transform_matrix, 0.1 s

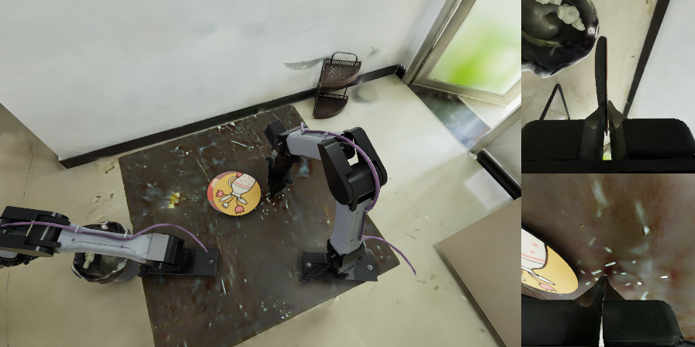R 235 -30 13, -4 25 -97, 0 -97 -25, 0. L 106 742 -144, 47 28 -84, 72 42 55, 3. Camera -189 -5 838, 52 1 -86, 3 -100 0
right matrix: 0.999 -0.002 -0.042 0.235 0.009 -0.968 0.252 -0.030 -0.041 -0.252 -0.967 0.013; gripper: 0.000
left matrix: -0.503 0.722 0.474 0.106 0.864 0.420 0.278 0.742 0.002 0.549 -0.836 -0.144; gripper: 0.003

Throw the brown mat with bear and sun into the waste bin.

right matrix: 1.000 -0.003 -0.008 0.244 -0.001 -0.953 0.304 -0.020 -0.008 -0.304 -0.953 0.021
left matrix: -0.498 0.715 0.491 0.109 0.867 0.414 0.277 0.740 -0.006 0.564 -0.826 -0.142; gripper: 0.000
